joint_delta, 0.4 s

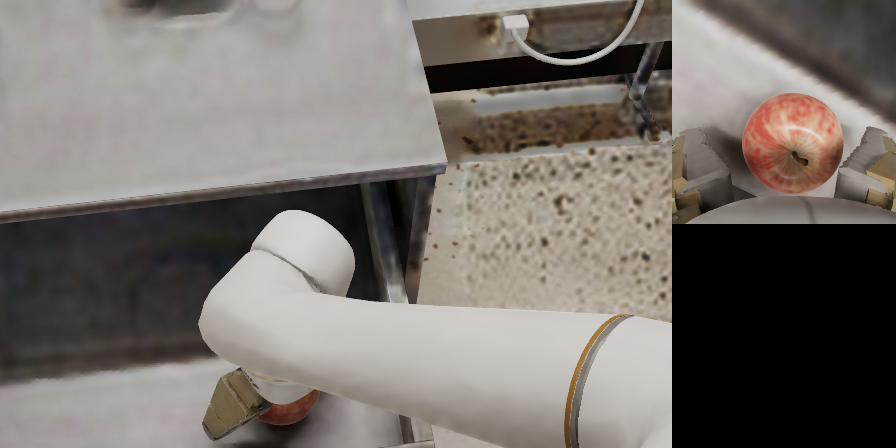R joints -1 24 42 101 -24 54 20, 526 -35 -190, 16 10 -98, 51 -86 0, 131. Camera 155 -57 687, 53 -6 -84, -12 -99 0

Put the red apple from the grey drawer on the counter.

R501505498500499498500424
